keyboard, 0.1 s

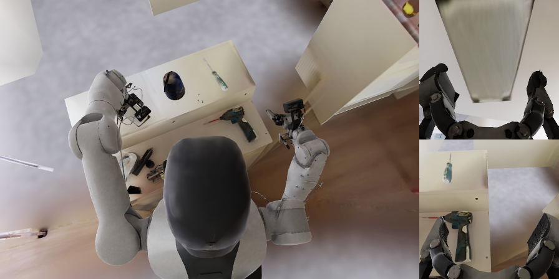R 290 930 436, -33 27 90, 94 2 34, 120. L -382 1043 463, -1 100 0, -64 -1 -77, 105. Camera 1200, -1 96 29, 100 1 0

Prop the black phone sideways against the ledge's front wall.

L> f2 x1
